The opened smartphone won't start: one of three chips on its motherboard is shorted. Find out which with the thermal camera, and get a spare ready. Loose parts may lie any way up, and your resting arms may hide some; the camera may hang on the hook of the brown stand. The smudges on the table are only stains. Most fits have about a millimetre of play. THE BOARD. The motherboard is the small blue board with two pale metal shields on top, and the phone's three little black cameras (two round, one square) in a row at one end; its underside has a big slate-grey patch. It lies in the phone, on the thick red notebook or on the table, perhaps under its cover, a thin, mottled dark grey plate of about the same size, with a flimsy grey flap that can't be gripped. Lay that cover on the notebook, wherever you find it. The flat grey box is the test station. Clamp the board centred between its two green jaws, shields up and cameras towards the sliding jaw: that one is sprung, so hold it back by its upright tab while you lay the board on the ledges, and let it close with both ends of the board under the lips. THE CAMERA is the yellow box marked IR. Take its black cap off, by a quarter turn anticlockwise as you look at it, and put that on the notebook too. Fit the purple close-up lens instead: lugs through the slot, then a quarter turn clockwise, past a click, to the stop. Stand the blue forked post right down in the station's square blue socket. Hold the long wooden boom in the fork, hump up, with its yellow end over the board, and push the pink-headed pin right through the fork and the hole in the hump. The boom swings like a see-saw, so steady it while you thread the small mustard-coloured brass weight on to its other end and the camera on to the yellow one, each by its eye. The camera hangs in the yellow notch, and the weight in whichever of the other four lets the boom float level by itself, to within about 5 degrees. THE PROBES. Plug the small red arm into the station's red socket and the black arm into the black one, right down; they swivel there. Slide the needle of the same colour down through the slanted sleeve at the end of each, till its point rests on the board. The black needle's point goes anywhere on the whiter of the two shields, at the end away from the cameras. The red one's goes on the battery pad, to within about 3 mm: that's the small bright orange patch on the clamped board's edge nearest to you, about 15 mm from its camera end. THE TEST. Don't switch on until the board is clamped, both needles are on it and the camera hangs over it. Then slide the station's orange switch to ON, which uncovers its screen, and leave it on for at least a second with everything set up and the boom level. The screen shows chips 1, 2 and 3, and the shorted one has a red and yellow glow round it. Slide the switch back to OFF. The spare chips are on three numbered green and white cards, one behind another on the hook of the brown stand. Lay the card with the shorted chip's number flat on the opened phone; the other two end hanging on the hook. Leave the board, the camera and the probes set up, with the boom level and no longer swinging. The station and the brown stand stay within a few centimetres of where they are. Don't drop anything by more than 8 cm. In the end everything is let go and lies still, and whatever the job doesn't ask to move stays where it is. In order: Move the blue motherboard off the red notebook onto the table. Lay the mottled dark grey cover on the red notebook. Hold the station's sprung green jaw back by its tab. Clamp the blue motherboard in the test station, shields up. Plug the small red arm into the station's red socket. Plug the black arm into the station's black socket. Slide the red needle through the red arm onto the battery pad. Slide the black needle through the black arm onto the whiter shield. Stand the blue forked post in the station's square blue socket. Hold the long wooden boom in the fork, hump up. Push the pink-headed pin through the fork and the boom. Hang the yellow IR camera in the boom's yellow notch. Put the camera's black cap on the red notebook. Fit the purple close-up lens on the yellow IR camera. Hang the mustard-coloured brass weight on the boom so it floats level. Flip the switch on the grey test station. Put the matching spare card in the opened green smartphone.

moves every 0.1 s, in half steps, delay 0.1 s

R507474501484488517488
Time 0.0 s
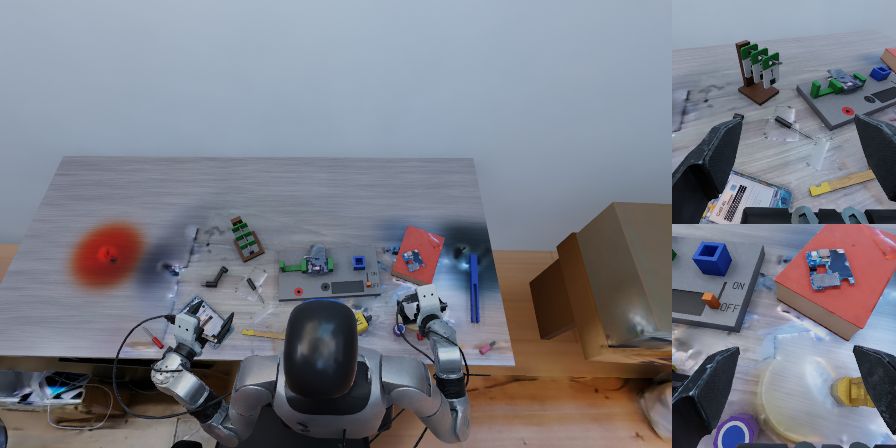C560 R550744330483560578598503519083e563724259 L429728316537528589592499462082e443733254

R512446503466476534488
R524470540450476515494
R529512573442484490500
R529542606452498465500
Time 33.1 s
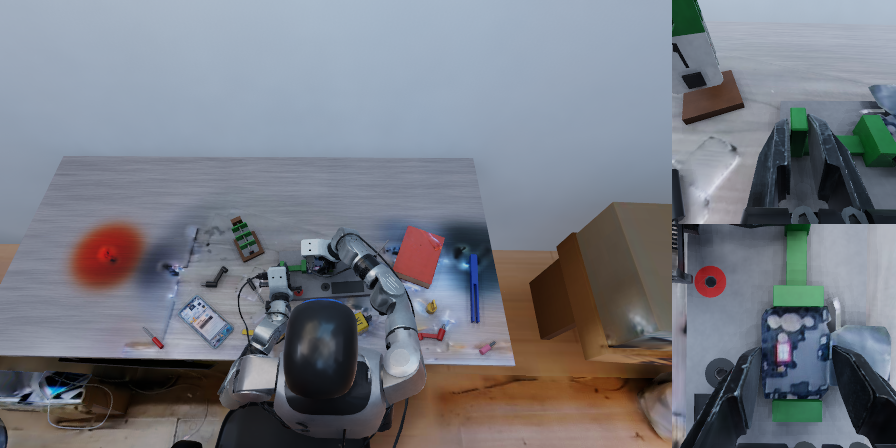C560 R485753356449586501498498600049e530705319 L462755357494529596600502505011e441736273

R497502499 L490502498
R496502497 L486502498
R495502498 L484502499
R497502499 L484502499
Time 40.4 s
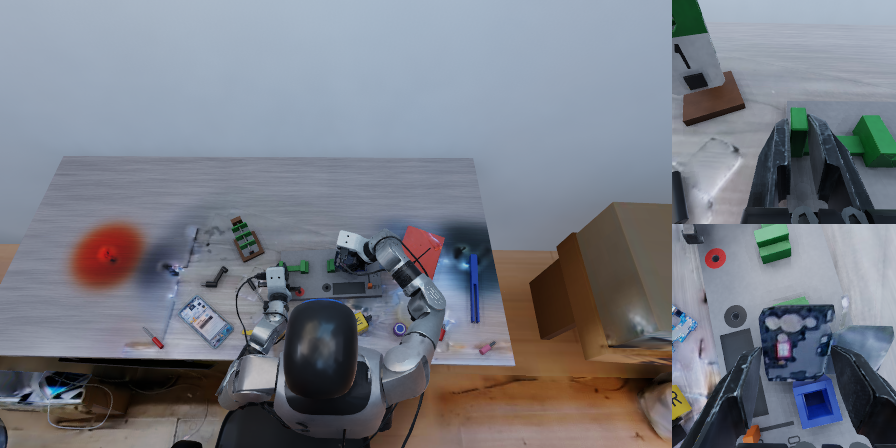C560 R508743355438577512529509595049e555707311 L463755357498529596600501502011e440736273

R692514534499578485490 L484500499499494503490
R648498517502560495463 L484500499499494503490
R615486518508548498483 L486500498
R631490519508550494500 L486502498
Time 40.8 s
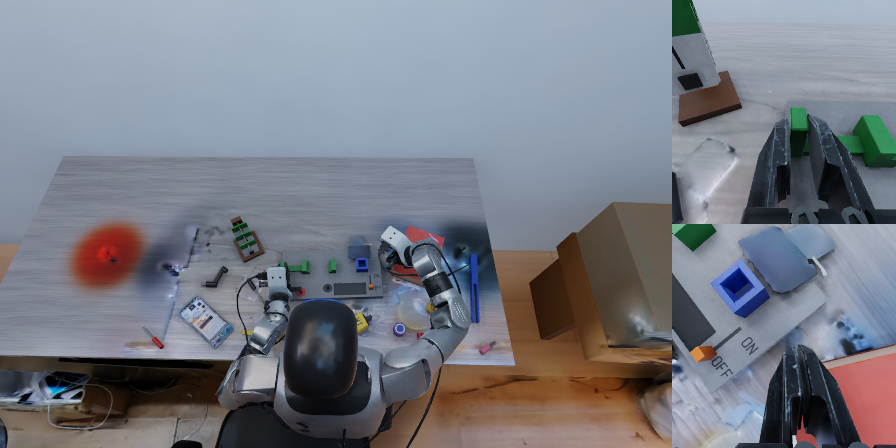C560 R541747359459584534569504572000e565707304 L463755357497529596600502502011e440736273

R500500500500500500500 L486500498
R500500500500500500500 L486500498
L487500500
R523496502502508499500 L487500500
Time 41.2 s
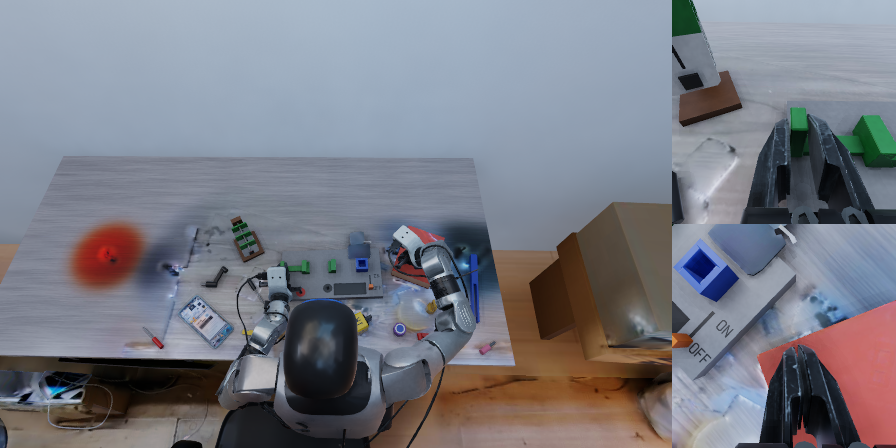C560 R545748359462585536573504568000e567707303 L463755357497529596600502503011e440736273

R507494505 L486500498
R506496504 L487500500
R504496505 L487500500
R504494505 L486500498
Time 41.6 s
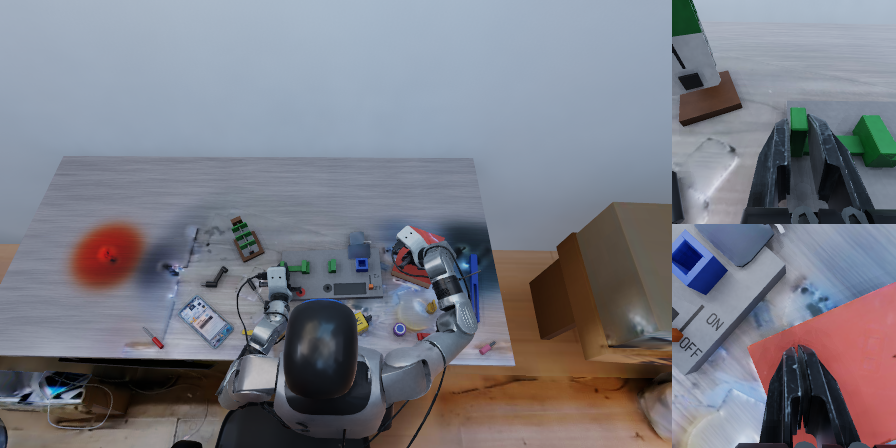C560 R546748359463585537574503567000e566709300 L463755357497529596600502503011e440736273

R504494505 L487500500
R469486510527516509540 L491500500500498500490
R433478517551532518540 L496500500
R398458523557550526540 L496500500
R394436534552562526540 L496500500
R416444534528576516537 L496500500
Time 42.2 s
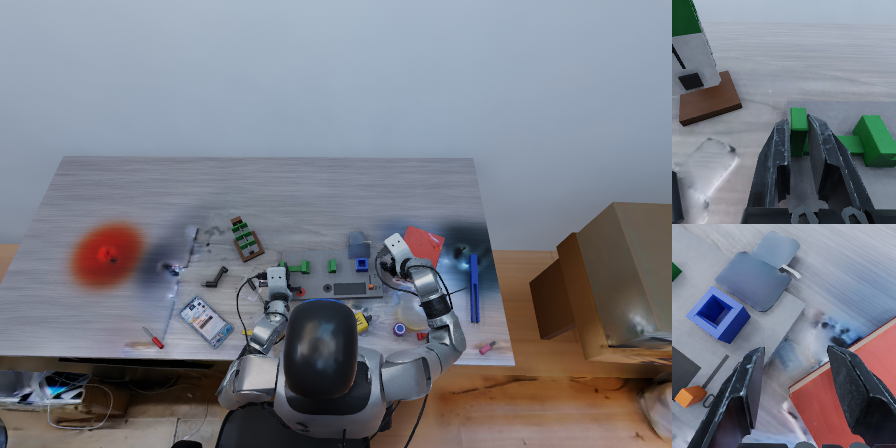C560 R529746362466567566589500546060e556721297 L463755357497529596600502503011e440736273

R433468528503582507522 L496500500
R459510525474576493507 L496500500
R481546520456568482500 L496500500
R500548509463540483500 L496500500
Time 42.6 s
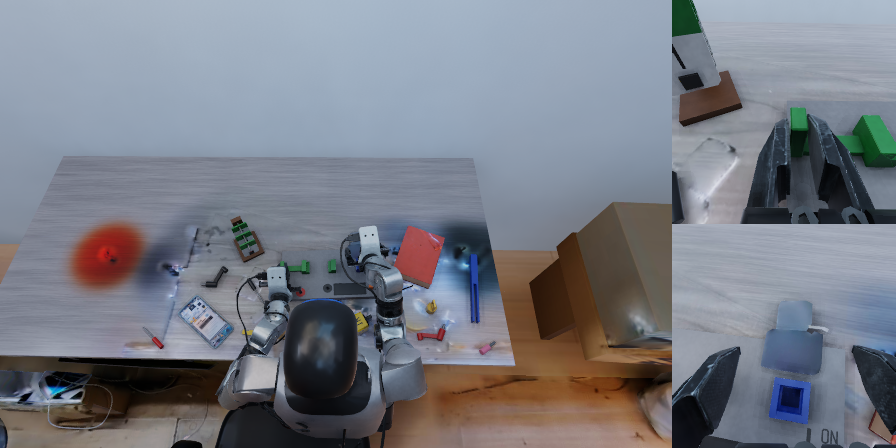C560 R516742368492568573600504508081e532728302 L463755357497529596600502503011e440736273

R505534497479518488500 L496500500
R505510497497504495500 L496500500
R496498502 L496500500
R490494503 L496500500
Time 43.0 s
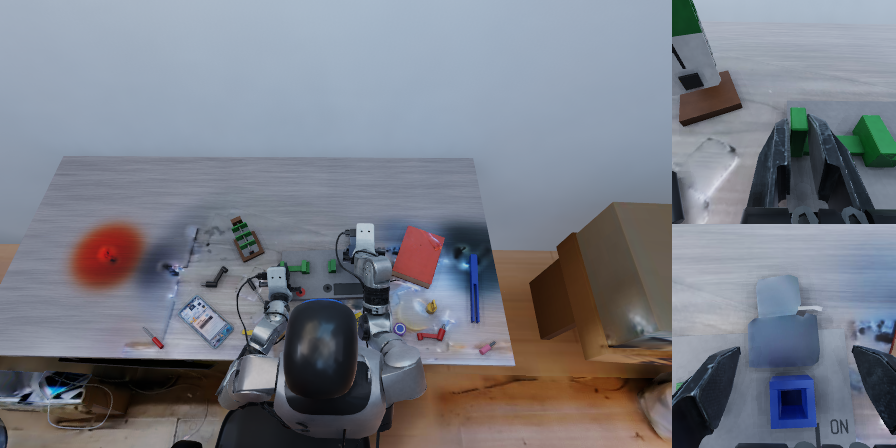C560 R518749368505578562600499493081e524724305 L462755357497529596600502503011e440736273

R490492503 L496500500
R491492504 L496500500
R488492503 L496500500
R488492503 L496500500
R490492503 L496500500
R490492503 L496500500
R488492503 L496500500
R488492503 L496500500
R490492503 L496500500
R488492503 L496500500
R488492503 L496500500
R490492503 L496500500
R488492503 L496500500
R488492503 L496500500
R490492503 L496500500
R488492503 L496500500
R488492503 L496500500
R488492503 L496500500
R488492503 L496500500
R488492503 L496500500
R488502512 L496500500
R492512520 L496500500
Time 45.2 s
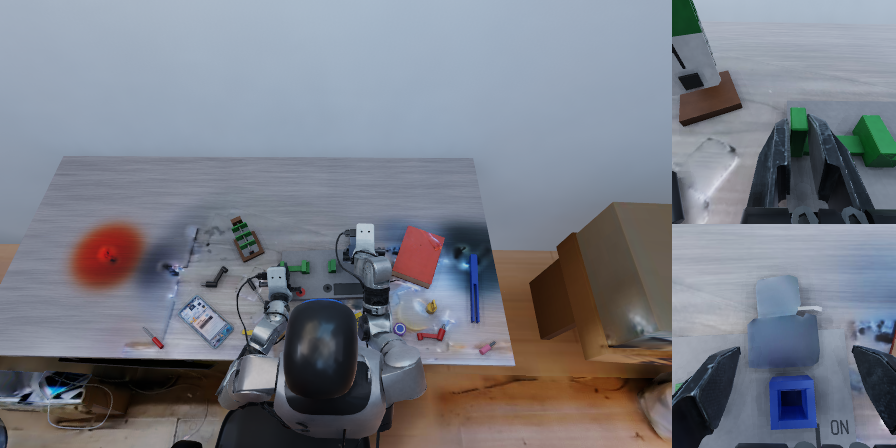C560 R517748369505577563600499494081e525724305 L462755357497529596600502503011e440736273

R494520521 L496500500
R496518520 L496500500
R495514518 L496500500
R497506512 L496500500
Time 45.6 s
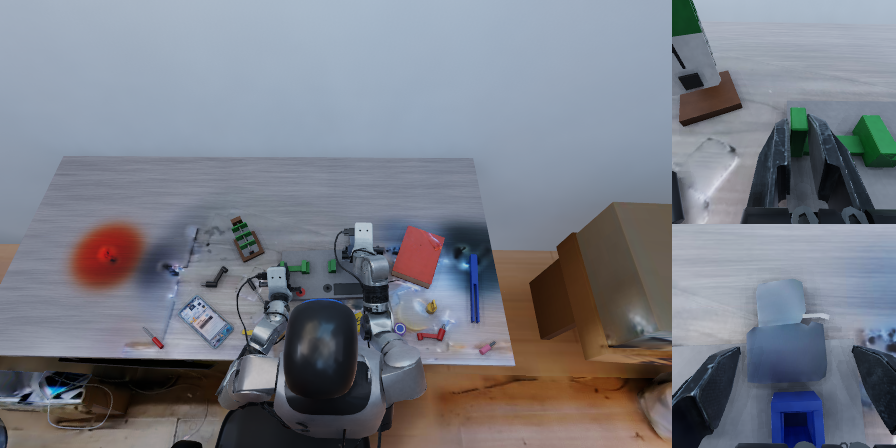C560 R517752372505578563600499494081e526724306 L462755357497529596600502503011e440736273

R499506512 L496500500
R499506512 L496500500
R498508514 L496500500
R498508514 L496500500
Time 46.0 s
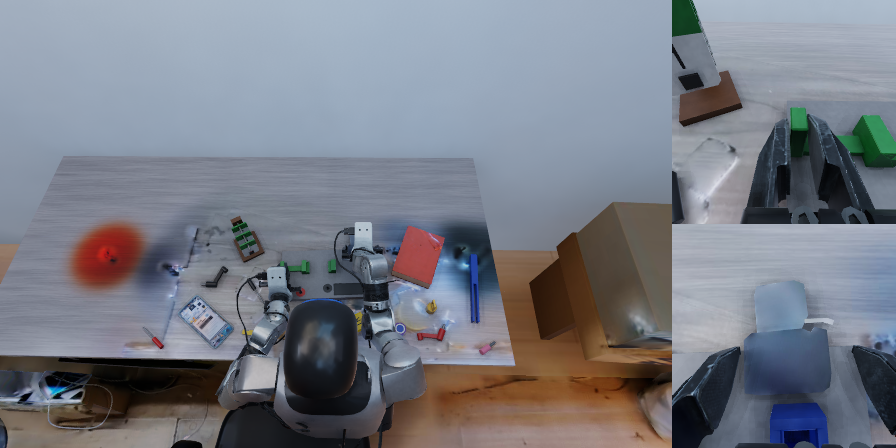C560 R517754373505578563600499494081e526724306 L463755357497529596600502503011e440736273

R499504512 L496500500
R499500507 L496500500
R498496505 L496500500
R500496504 L496500500
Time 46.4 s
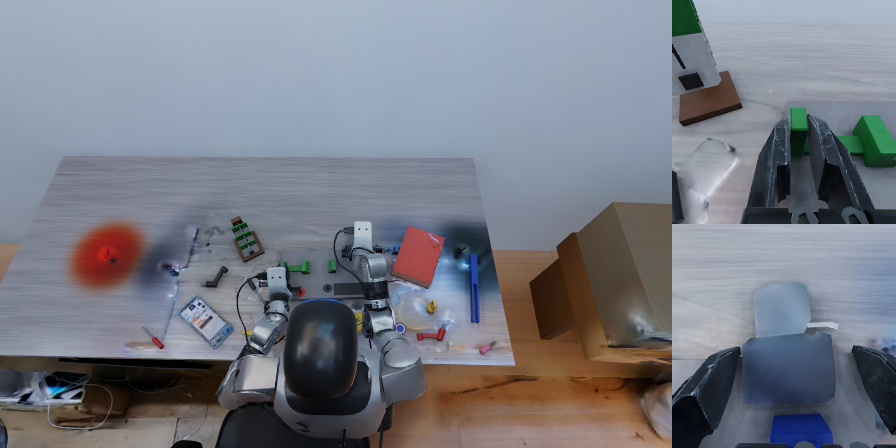C560 R517755374505578563600499494081e527723307 L463755357497529596600502503011e440736273

R499496503 L496500500
R499496503 L496500500
R499496503 L496500500
R499496503 L496500500
R499496503 L496500500
R499496503 L496500500
R499496503 L496500500
R499496503 L496500500
R499496503 L496500500
L496500500
L496500500
L496500500
R500500500 L496500500
R499502498 L496500500
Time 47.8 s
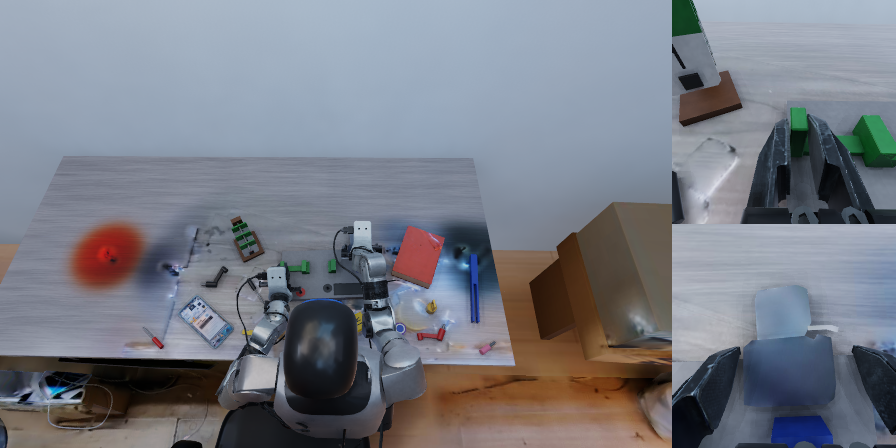C560 R516755375505577564600498494081e527723307 L463755357497529596600502503011e440736273

L496500500
L496500500
L496500500
L496500500
L496500500
L496500500
L496500500
L496500500
L496500500
R501502497 L496500500
L496500500
L496500500
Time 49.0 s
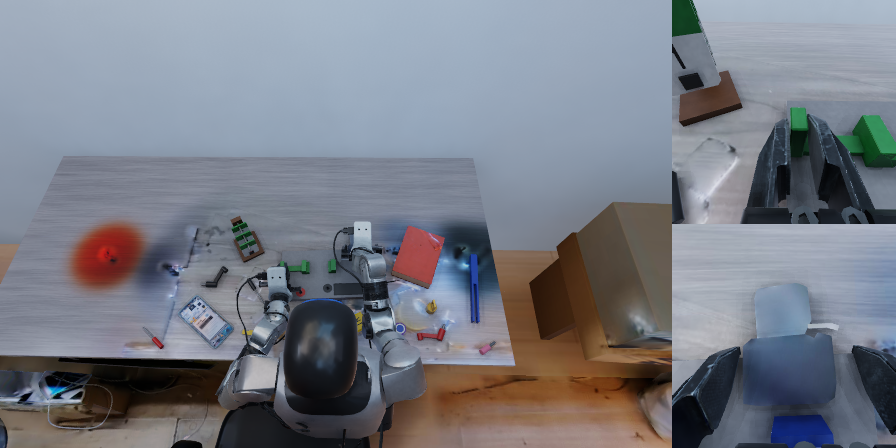C560 R517755374505577564600499494081e527723306 L463755357497529596600502503011e440736273

L496500500
L496500500
L496500500
L496500500
L496500500
L496500500
R500500500500500500460 L496500500
R500500500500500500460 L496500500
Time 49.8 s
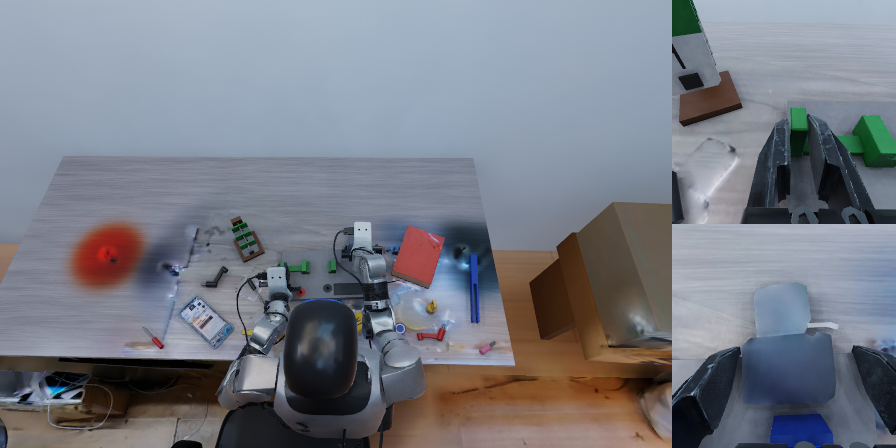C560 R517755374505577564600498494068e527724306 L463755357497529596600502503011e440736273

R500500500500500500460 L496500500
R500500500500500500460 L496500500
R500500500500500500460 L496500500
L496500500
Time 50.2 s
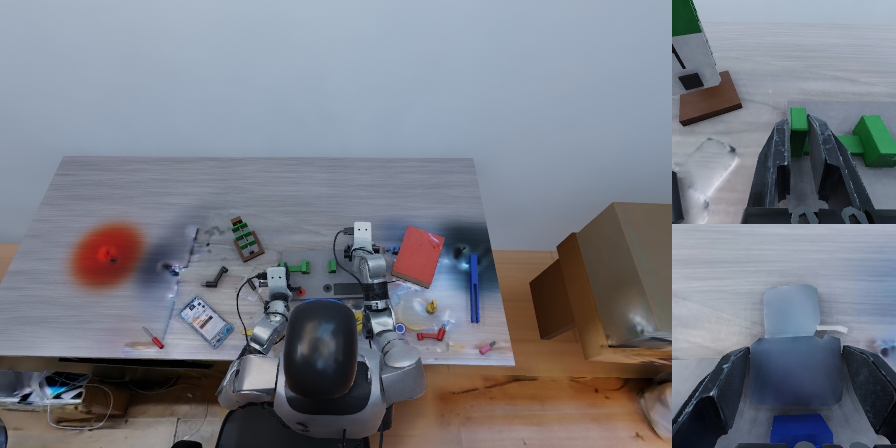C560 R517755374505577564600498494067e527723307 L463755357497529596600502503011e440736273

L496500500
L496500500
L496500500
L496500500
L496500500
L496500500
L496500500
R501490502 L496500500
R499482503 L496500500
R500474504 L496500500
R501470506 L496500500
R502470504 L496500500
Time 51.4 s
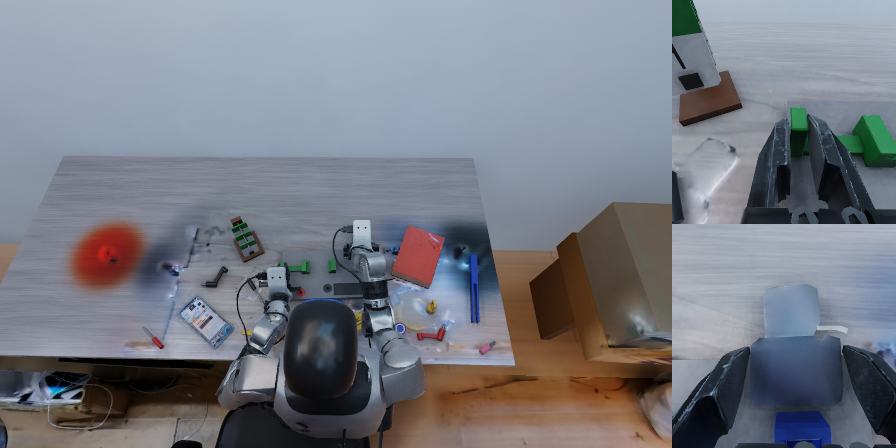C560 R516752375505577564600498495067e526722308 L463755357497529596600502503011e440736273

R502472504 L496500500
R499482503 L496500500
R499490503 L496500500
R498496501 L496500500
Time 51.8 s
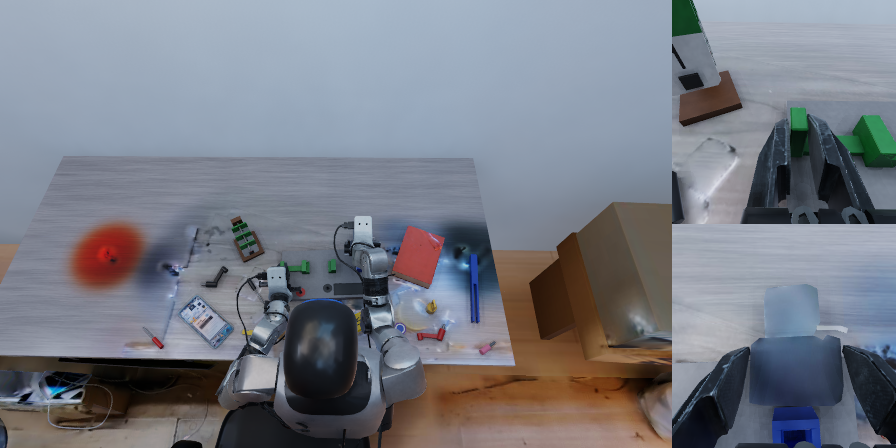C560 R517749375505577563600498494067e526721309 L463755357497529596600502503011e440736273

R496494502 L496500500
R497494504 L496500500
R496496502 L496500500
R497496504 L496500500
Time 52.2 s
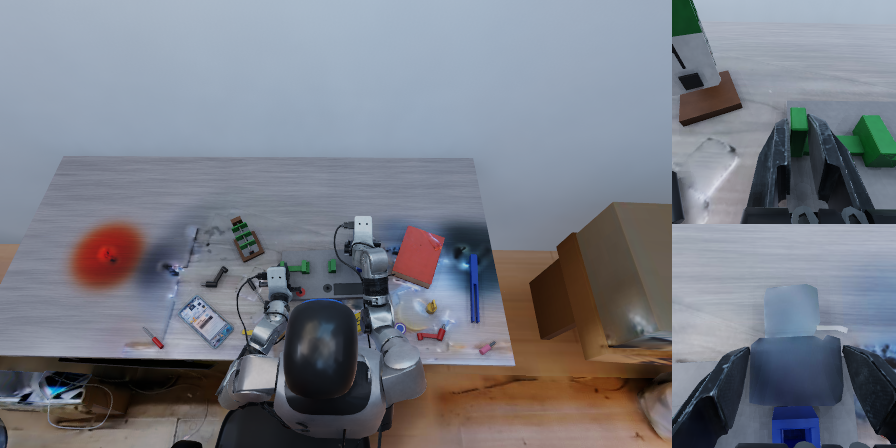C560 R517749375505577563600498494067e526721309 L463755357497529596600502503011e440736273

R497496504 L496500500
R497496504 L496500500
R499496503 L496500500
L496500500
L496500500
L496500500
L496500500
L496500500
L496500500
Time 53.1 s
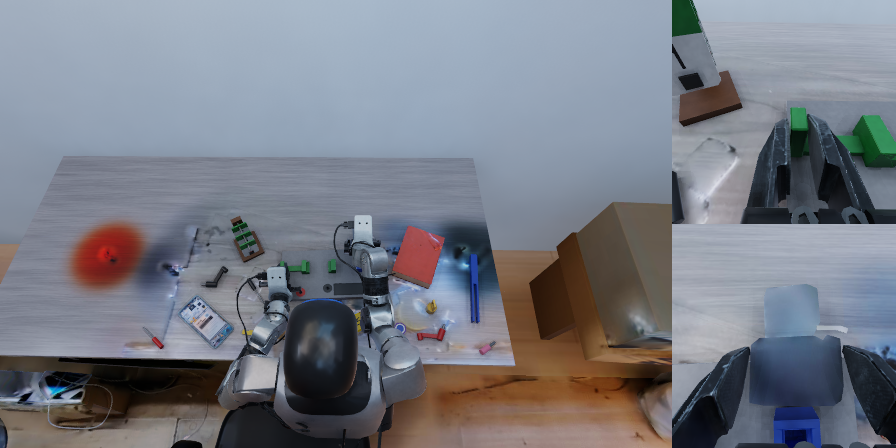C560 R517748375505577564600499495067e526720310 L462755357497529596600502503011e440736273

L496500500
R538480524501510506490 L496500500
R576460547503518510490 L496500500
R610460544503526510490 L496500500
R620476527502528508490 L496500500
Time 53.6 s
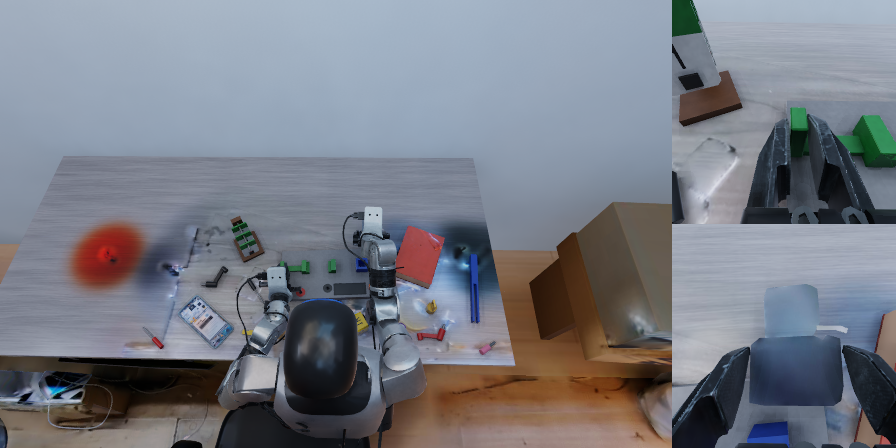C560 R529742382509576565599501485067e531717313 L462755357497529596600502503011e440736273

R623496496499530503490 L496500500
R626504477499532498490 L496500500
R624516453496530497490 L496500500
R624518440496530497490 L496500500
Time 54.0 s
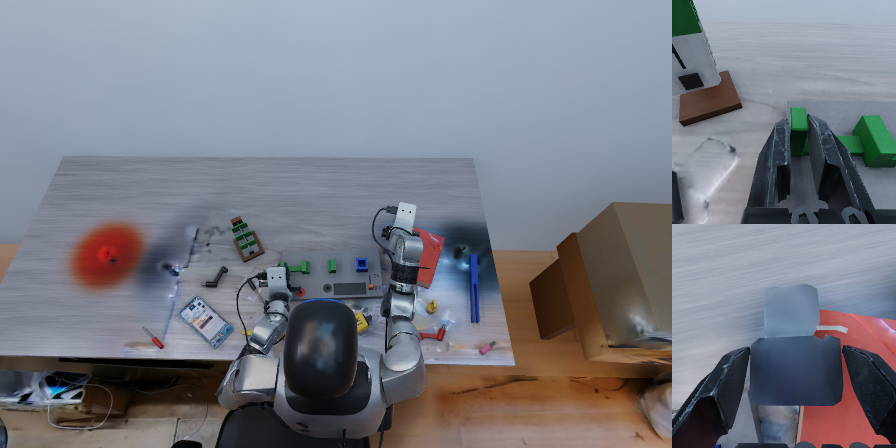C560 R548742380520576561595500469067e539715314 L462755357497529596600502503011e440736273

R577520458497520499490 L496500500
R533520482500510500490 L496500500
R508526498 L496500500
R506532499 L496500500
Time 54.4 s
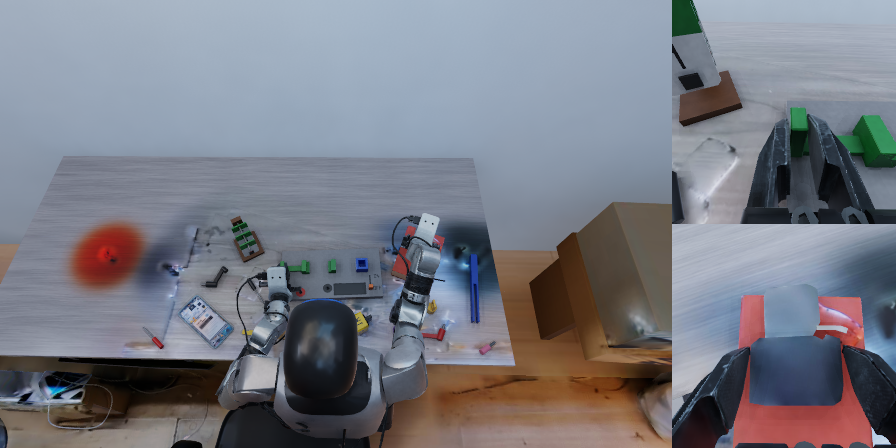C560 R561746374526577558591500459067e544719310 L462755357497529596600502503011e440736273

R504524498e512510488 L496500500
R504510498e512506492 L496500500
L496500500
L496500500
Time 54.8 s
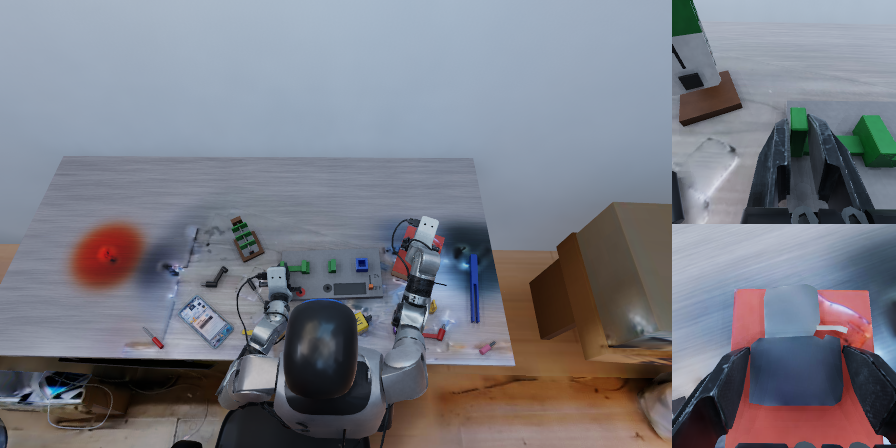C560 R561749374526577558591500459067e545720309 L462755357497529596600502503011e440736273

R505502497 L496500500
R505504497 L496500500
R504502498 L496500500
L496500500
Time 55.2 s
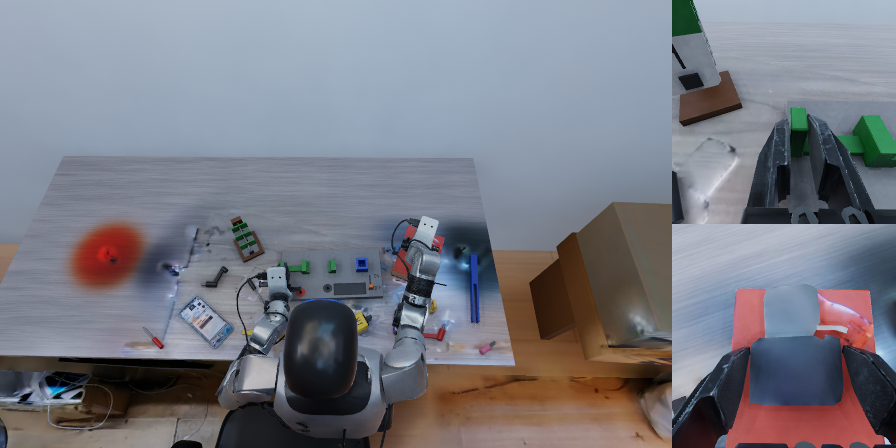C560 R561749374527577558591500458067e545720308 L462755357497529596600502503011e440736273

L496500500
R502502499500500500516 L496500500
R502502499500500500516 L496500500
R502502499500500500513 L496500500
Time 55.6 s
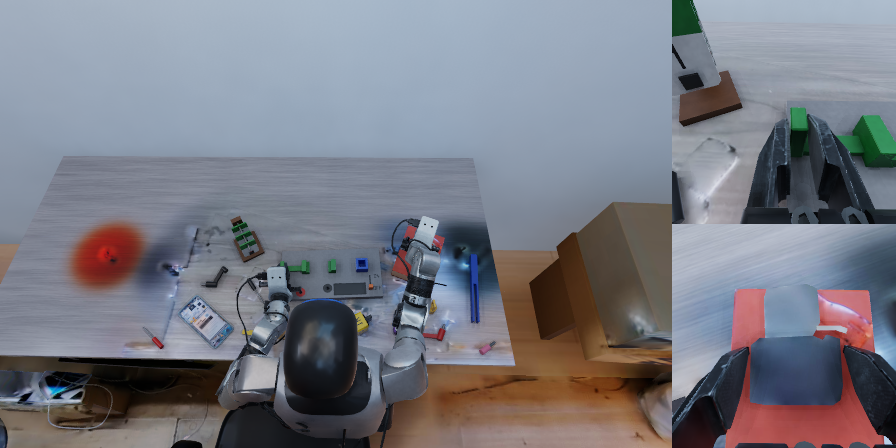C560 R561749374527577558591500458080e545720308 L462755357497529596600502503011e440736273

L496500500
L496500500
L496500500
L496500500
L496500500
L496500500
L496500500
L496500500
L496500500
L496500500
L496500500
L496500500
R495484489 L496500500
R490470476 L496500500
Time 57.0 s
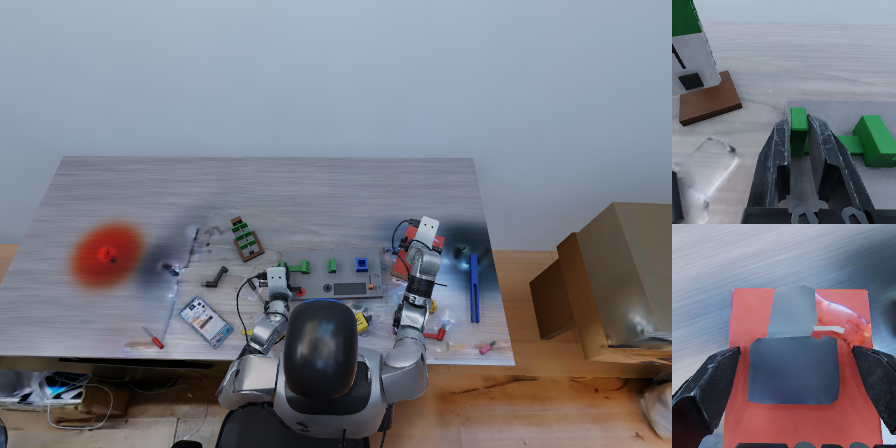C560 R561749374527577558591499459081e545720308 L462755357497529596600502503011e440736273

R487456469 L496500500
R486454467 L496500500
R463472478520478499489 L496500500
R427484496541452502489 L496500500
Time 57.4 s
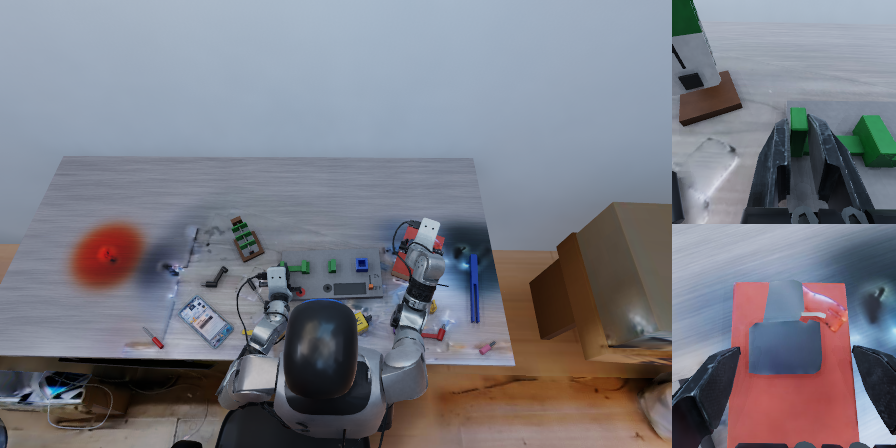C560 R560743368527576559591500459077e547723304 L462755357497529596600502503011e440736273

R412484502552438497494 L496500500
R403472507556430495500e565518409 L496500500
R405468502553428494500e561500419 L496500500
R409468495548428494500 L496500500
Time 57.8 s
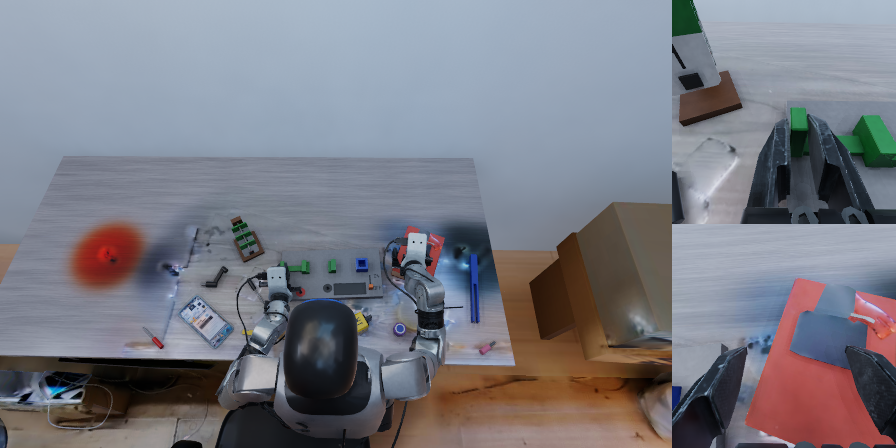C560 R548744366505558581600503492071e556727290 L462755357497529596600502503011e440736273

R417468489545428492500 L496500500
R427470482540428487500 L496500500
R431472476534426483500 L496500500
R435478471529426482500 L496500500
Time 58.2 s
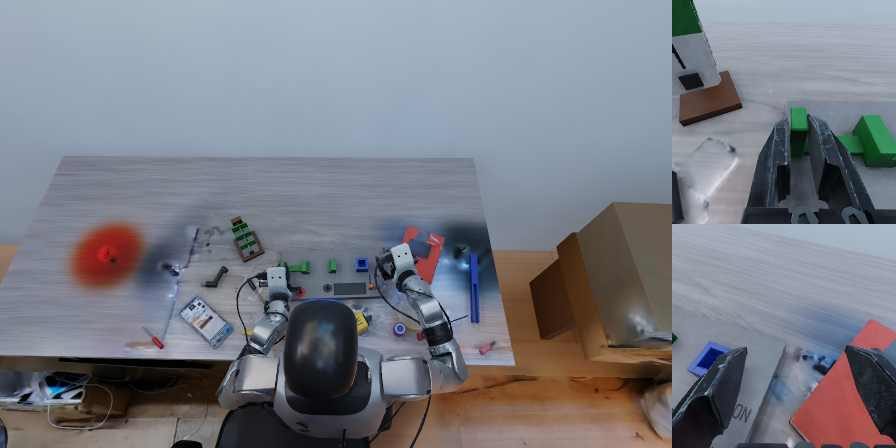C560 R534740362467539586592495538071e565724281 L462755357497529596600502503011e440736273

R441486466523428478500 L496500500
R444490463519428475500 L496500500
R446492462516428472500 L496500500
R449496458513430472500 L496500500
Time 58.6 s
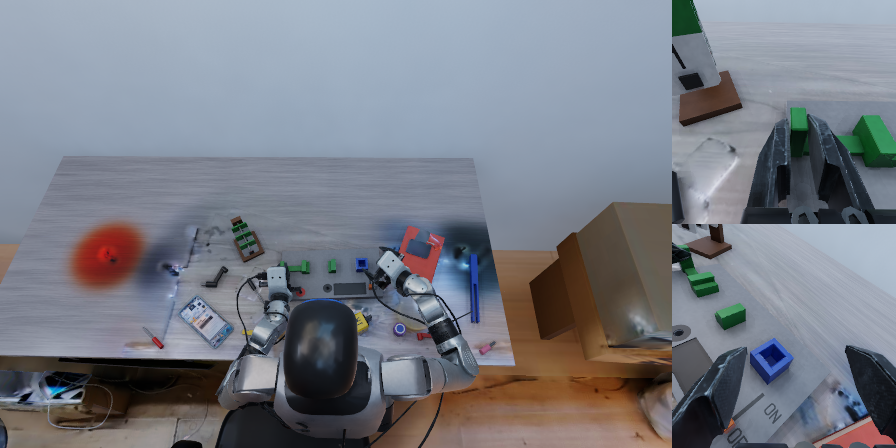C560 R522738354434535566563478574071e568720283 L462755357497529596600502503011e440736273

R451504455508430467500 L496500500
R450508451505432464500 L496500500
R453514449500434462500 L496500500
R454520447496436460500 L496500500
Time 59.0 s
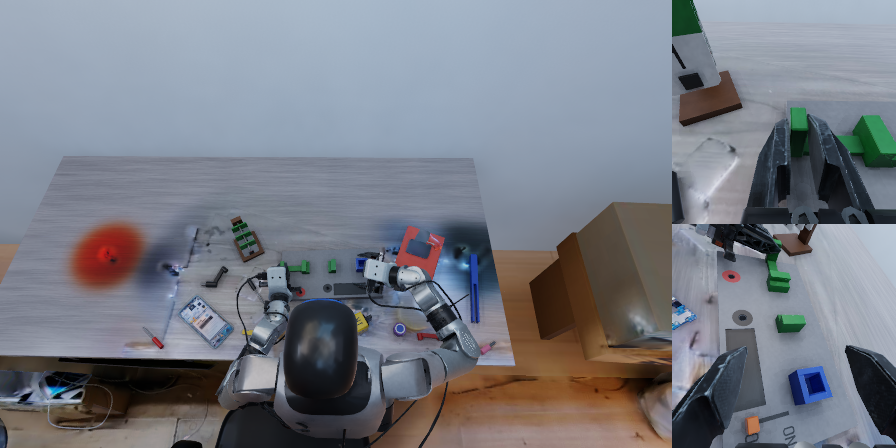C560 R510739343418550529512466593071e568715292 L462755357497529596600502503011e440736273

R456528446492436457500 L496500500
R455534444492438455500 L496500500
R457542443486442453500 L496500500
R459544442485444452500 L496500500
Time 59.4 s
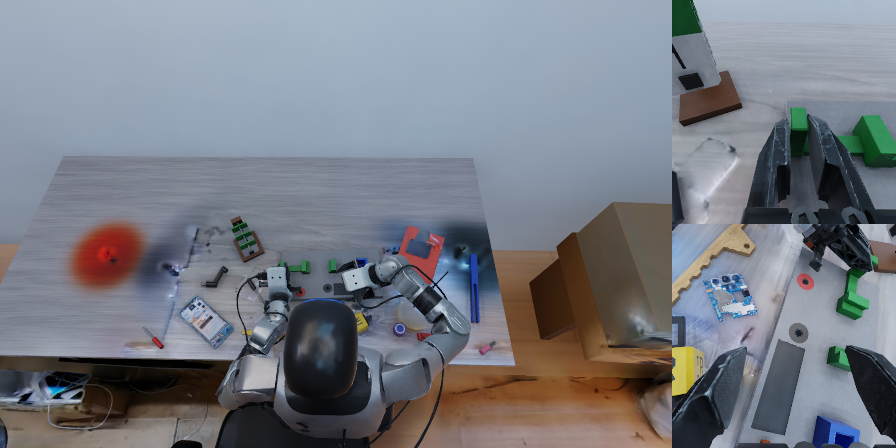C560 R501744332430571492463474589071e561712304 L462755357497529596600502503011e440736273

R459550442484446448500 L496500500
R460556441483448446500 L496500500
R479538466490470465500 L496500500
R497518493496492482500 L496500500
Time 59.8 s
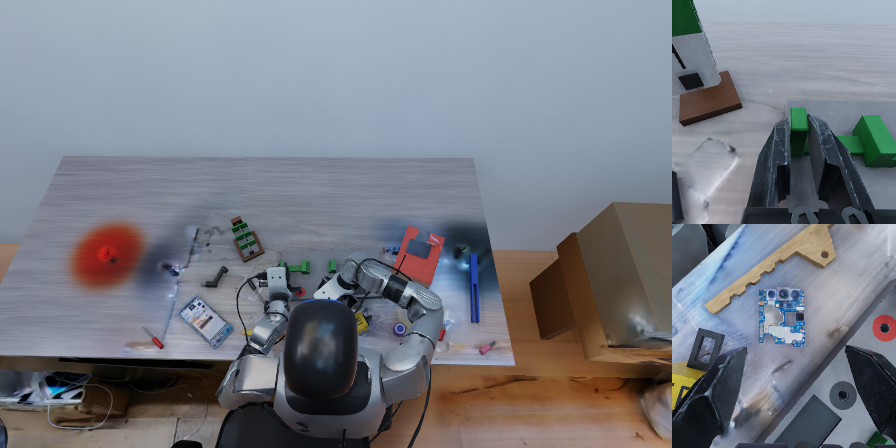C560 R494752321461585465430497572071e550711313 L462755357497529596600502503011e440736273

R503502510 L496500500
R494494512 L496500500
R492490511503504505500 L496500500
R492490511503504505500 L496500500
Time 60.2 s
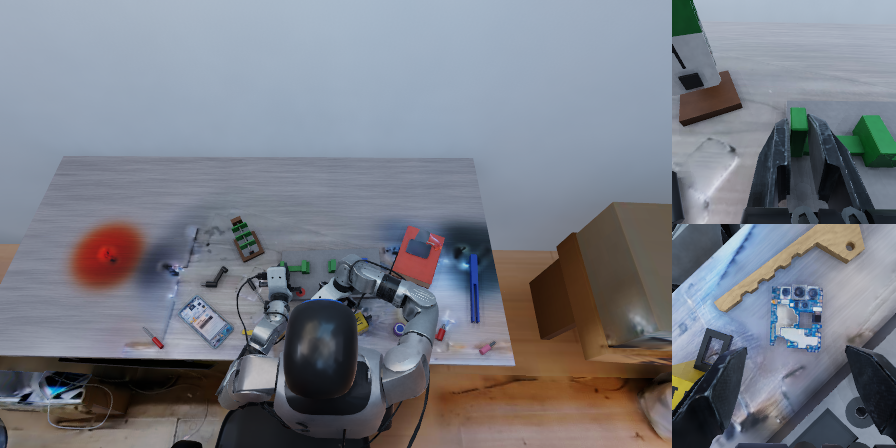C560 R495753321464586464431501572071e548711314 L462755357497529596600502503011e440736273

R490490512503502505500 L496500500
R490490512503502505500 L496500500
R492490511503504505500 L496500500
R492490511503504505500 L496500500
R492490511503504505500 L496500500
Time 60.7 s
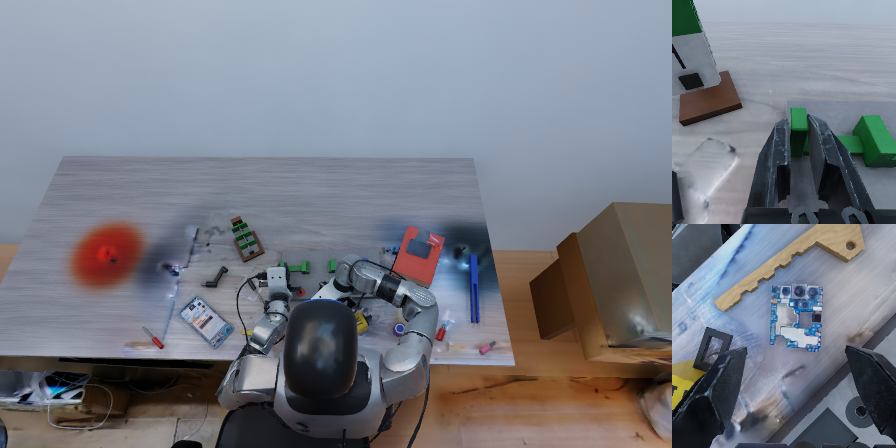C560 R495753321464586464431501572071e548711314 L463755357497529596600502503011e440736273

R490490512503504505500 L496500500
R490490512503504505500 L496500500
R490490512504504505500 L496500500
R490490512504504505500 L496500500
R492490511503504505500 L496500500
R492490511503502505500 L496500500
R492490511503502505500 L496500500
R492490511503504505500 L496500500
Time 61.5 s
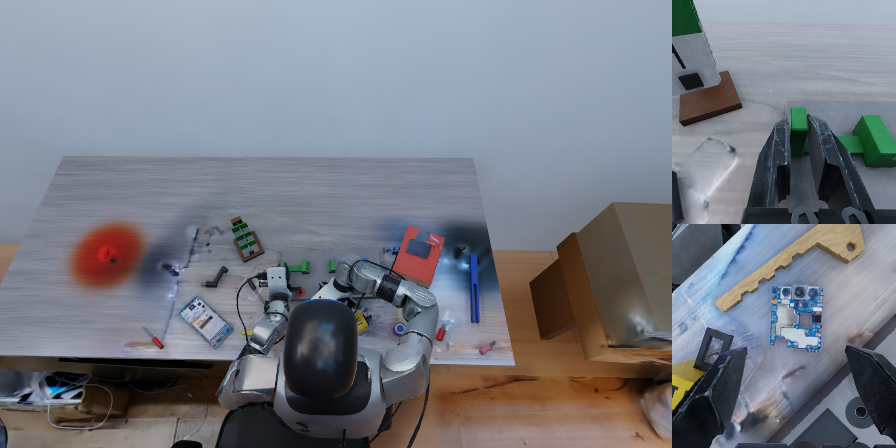C560 R495753321464586464430501572071e548711314 L462755357497529596600502503011e440736273

R490490512503504505500 L496500500
R490490512503504505500 L496500500
R492490511502504504500 L496500500
R492490511502504504500 L496500500
R493490512504504505500 L496500500
R491490513504504505500 L496500500
R490490512503504505500 L496500500
R485500501503506505500 L496500500
R480510492503510505500 L496500500
R481508494503508505500 L496500500
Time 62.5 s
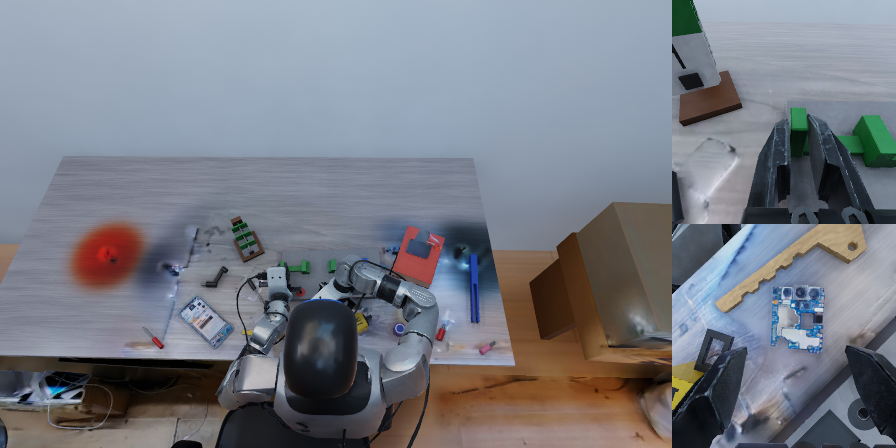C560 R495755319463586464432501573071e548711313 L463755357497529596600502503011e440736273

R481508498504506505500 L496500500
R480510501504504505500e494496505 L496500500
R481512498503504505500e494496505 L496500500
R487506500 L496500500
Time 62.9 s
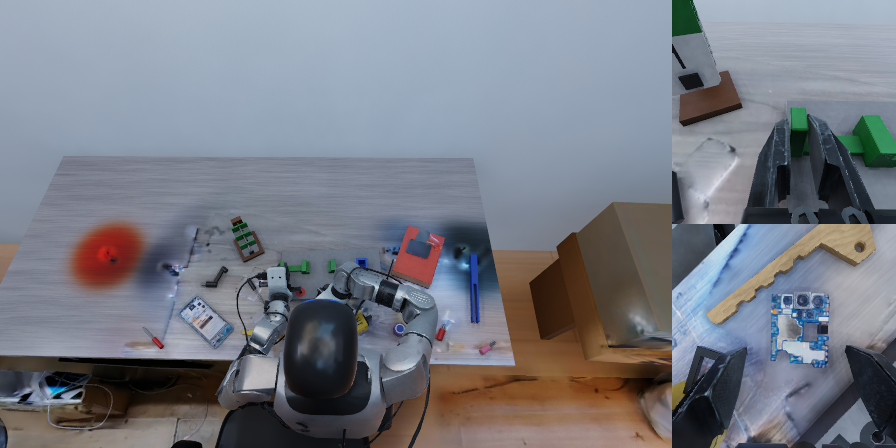C560 R493758317463586466432500573071e548712313 L463755357497529596600502503011e440736273

R486504503500504504500 L496500500
R485504505502504504500 L496500500
R484506503500504504500 L496500500
R484506503502504504500 L496500500
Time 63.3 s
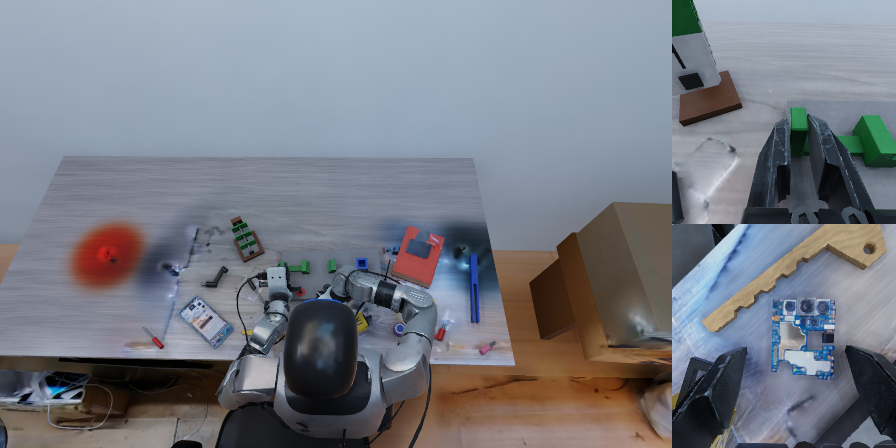C560 R492760316463586465432501573071e547712313 L463755357497529596600502503011e440736273

R485508505503504505500 L496500500
R486502507503504505500 L496500500
R490502507502504504500 L496500500
R493502508501506502500 L496500500
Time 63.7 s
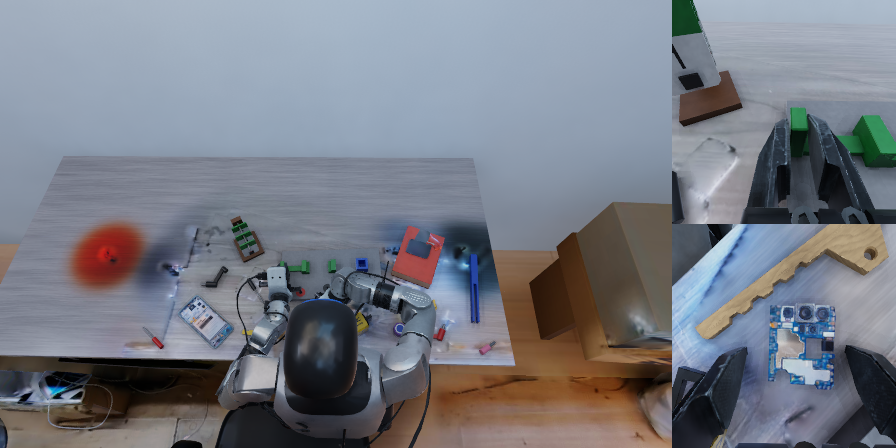C560 R491761316462586465432500573071e547713313 L463755357497529596600502503011e440736273

R493502508501506502500 L496500500
R493502508501506502500 L496500500
R495500507501506502500 L496500500
R495500507501506502500 L496500500
R493502508501506502500 L496500500
R492500506501506502500 L496500500
R493500508501506502460 L496500500
R493500508501506502460 L496500500
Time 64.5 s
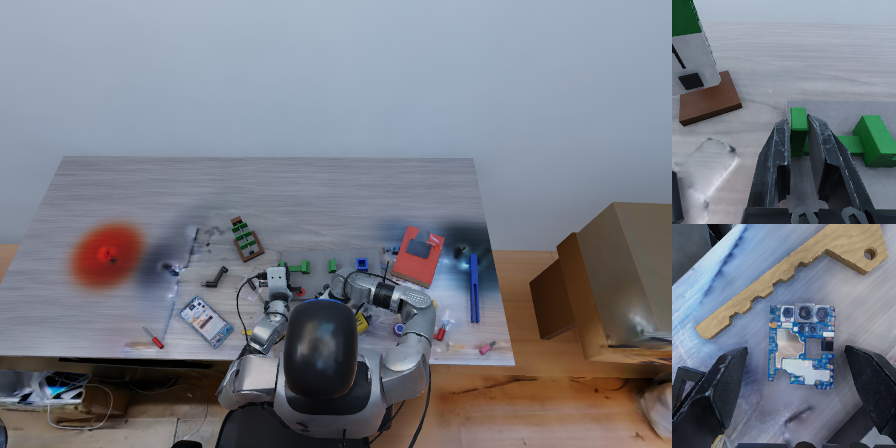C560 R491761316461586466432499574057e547713313 L463755357497529596600502503011e440736273

R495500504501504502460 L496500500
R496500506501504502460 L496500500
R496500506501504502460 L496500500
R496500506501504502460 L496500500
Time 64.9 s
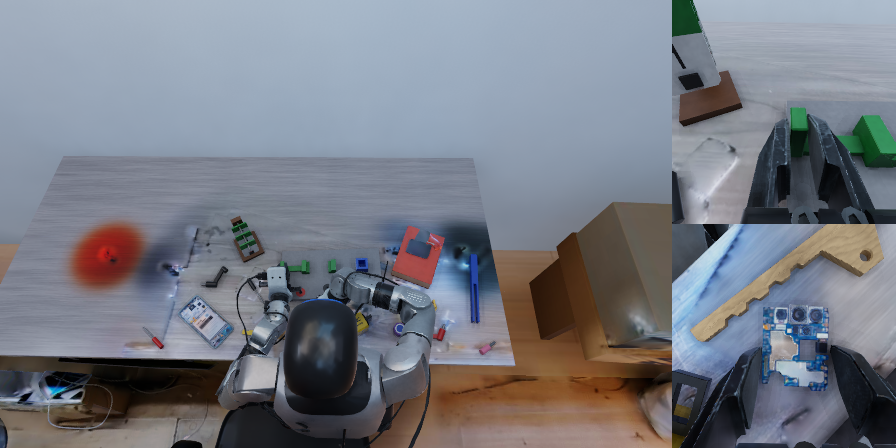C560 R491761316461586466432499574049e546713313 L463755357497529596600502503011e440736273

R496500506 L496500500
R496500506 L496500500
R496500506 L496500500
R496500506 L496500500
R496482506 L496500500
R496464506 L496500500
R494448505 L496500500
R485436510501504506490 L496500500
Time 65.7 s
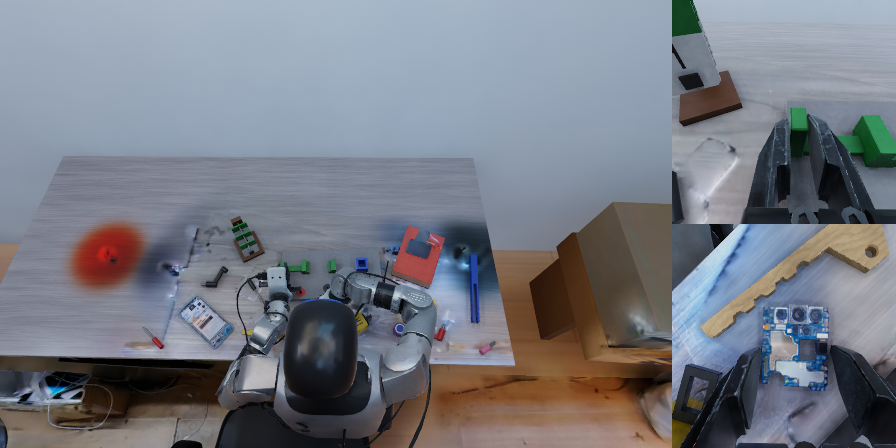C560 R492759316463587466432500574049e547712313 L463755357497529596600502503011e440736273

R501438526484528508490 L496500500
R518442542469550510490 L496500500
R528440580470566508490 L496500500
R530436608477570502490e511456514 L496500500
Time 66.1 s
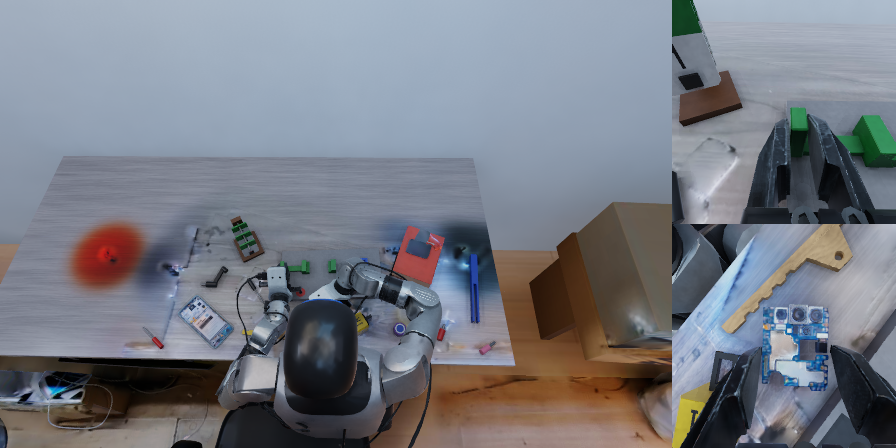C560 R495750321455582464450510586049e549708315 L463755357497529596600502503011e440736273

R505448635499568498490e479450530 L496500500
R484462646513562496490 L496500500
R450492640524558495490 L496500500
R433506637530558494490 L496500500
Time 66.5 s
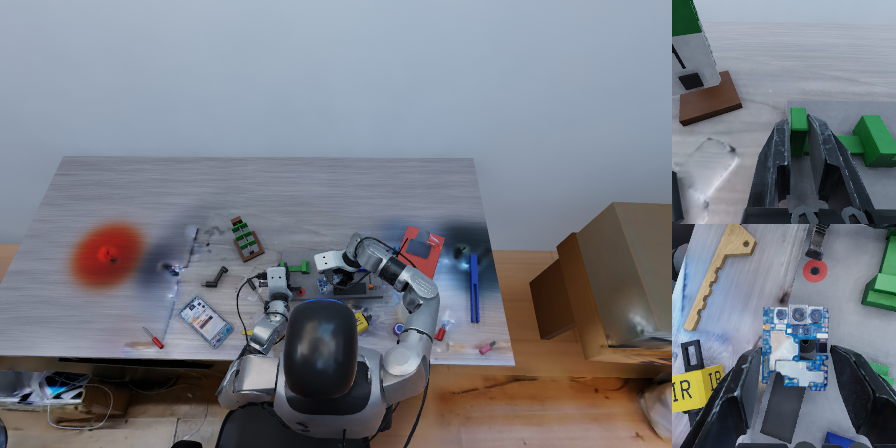C560 R494744341449584481479510597049e546702318 L463755357497529596600502503011e440736273

R457508594522540496490 L496500500
R489498554513524498490 L496500500
R503490525505510502490 L496500500
R494486512504504503490 L496500500
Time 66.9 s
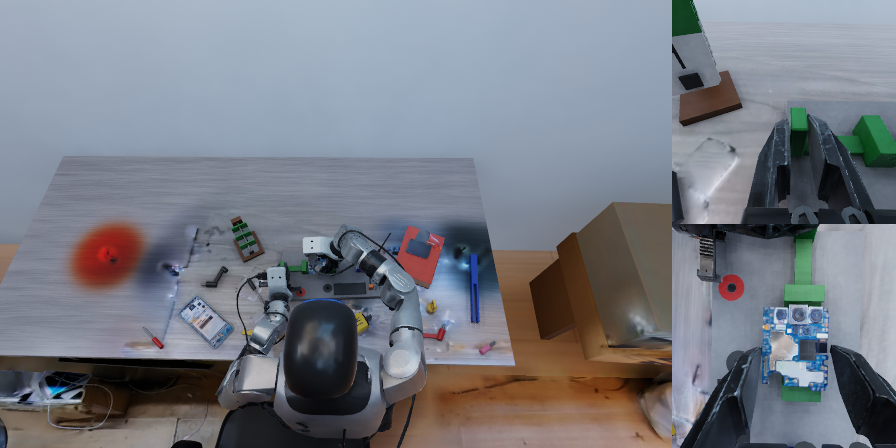C560 R487747354451587499498500600049e535701320 L463755357497529596600502503011e440736273

R494488510 L496500500
R494486510504504505490 L496500500
R494486510504502505490 L496500500
R491486509 L496500500
